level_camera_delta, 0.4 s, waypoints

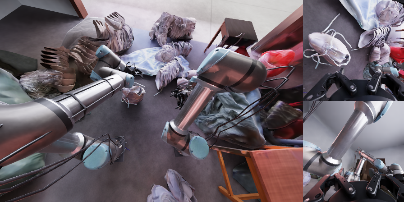R 174 574 212, -65 -55 -53, -43 -32 85, 87. L -82 618 399, 55 83 -5, 76 -48 43, 88. Camera 953, 3 93 36, 100 -3 0

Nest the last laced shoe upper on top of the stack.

R500500500500500500501 L500495501500500500499
